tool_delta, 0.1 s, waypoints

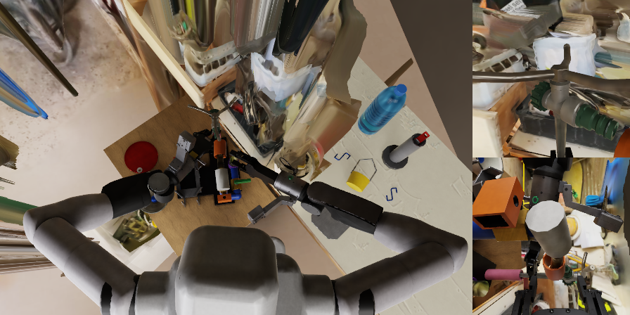R 14 1058 324, -84 18 51, -9 -98 19, 53. L -51 1137 440, 58 26 77, 80 -1 -60, 12. Camera 1223, 1 95 30, 100 -1 0

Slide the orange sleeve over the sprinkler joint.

R500497535500500500501 L500500500500500500488
